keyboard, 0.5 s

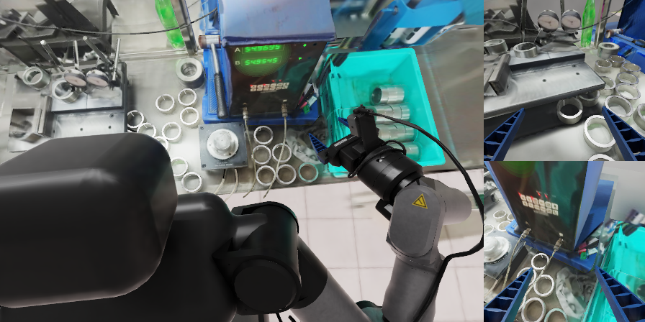R 211 582 215, -38 59 71, 88 -2 48, 83. L -506 708 141, 19 30 94, 98 1 -20, 101. Camera 844, 0 97 22, 100 0 0

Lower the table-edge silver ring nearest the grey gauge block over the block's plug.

R> a19 f19 s12 k1 q4 l1 x1
